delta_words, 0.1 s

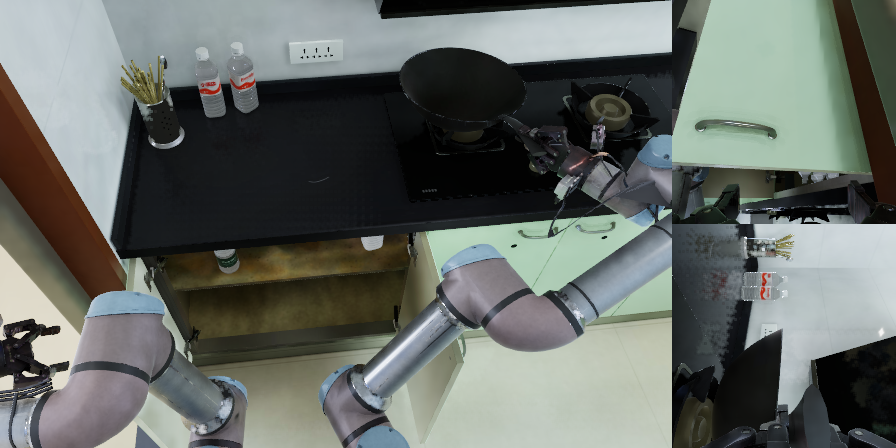R 426 870 897, -69 0 72, 1 -100 1, 16. L -577 1082 476, 78 47 42, -47 0 88, 87. Camera 1083, 0 80 59, 100 0 0

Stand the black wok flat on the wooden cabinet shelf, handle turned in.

R left 12 up 22 near 9 tipaway 0 close 16 L right 0 tipaway 0 open 1
